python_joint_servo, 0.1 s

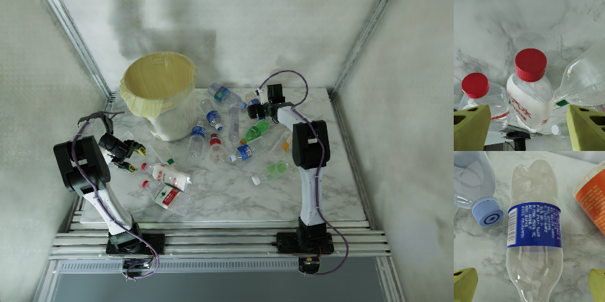R joints 12 133 100 -14 -7 -7, 590 -183 69, 65 24 -72, 34 -94 0, 84. L joints 20 110 78 -72 25 -46, 303 328 83, -8 -48 -88, 92 -36 12, 58. Camera -168 -10 963, 51 -2 -86, -1 -100 1
right.servo_j([0.211, 2.315, 1.745, -0.242, -0.130, -0.127])
right.gripper.move(0.084)
left.servo_j([0.345, 1.912, 1.362, -1.257, 0.443, -0.795])
left.gripper.move(0.058)

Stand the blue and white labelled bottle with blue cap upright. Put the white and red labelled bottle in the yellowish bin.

right.servo_j([0.213, 2.385, 1.808, -0.264, -0.119, -0.122])
right.gripper.move(0.085)
left.servo_j([0.314, 1.935, 1.322, -1.132, 0.382, -0.867])
left.gripper.move(0.056)
